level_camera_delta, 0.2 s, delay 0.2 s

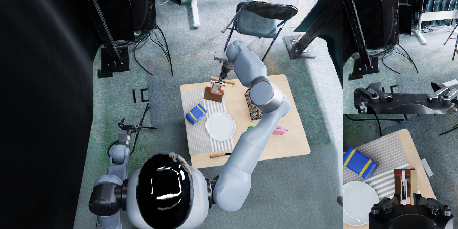R 305 1130 599, -3 100 4, 27 -4 96, 25. L -229 1275 392, 10 56 82, 99 1 -12, 103. Camera 1393, 1 95 31, 100 -1 0

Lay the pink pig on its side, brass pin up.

R511496513497497499499
